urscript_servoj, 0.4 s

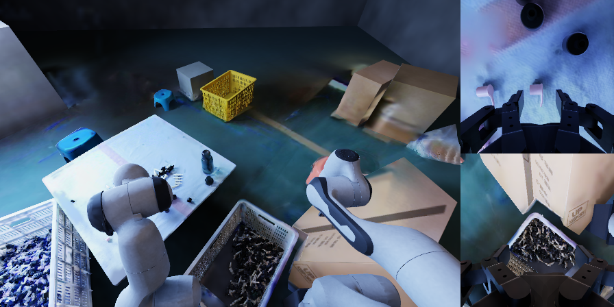R joints 1 -42 1 -154 -1 112 44, 326 -299 311, 0 -3 -100, -100 -5 0, 85. L joints 8 25 16 -128 -12 150 53, 484 535 41, -3 0 -100, -90 -43 3, 42. Camera -89 80 1114, 67 -1 -74, -2 -100 -1
servoj([0.0138, -0.7253, 0.0162, -2.6839, -0.0158, 1.9565, 0.7719]) # right
rq_move(0) # right
servoj([0.1481, 0.4324, 0.2734, -2.2339, -0.2067, 2.6154, 0.9168]) # left
rq_move(128) # left

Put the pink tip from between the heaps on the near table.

servoj([0.1711, 0.4783, 0.2405, -2.2284, -0.2497, 2.6792, 0.9391]) # left
rq_move(127) # left
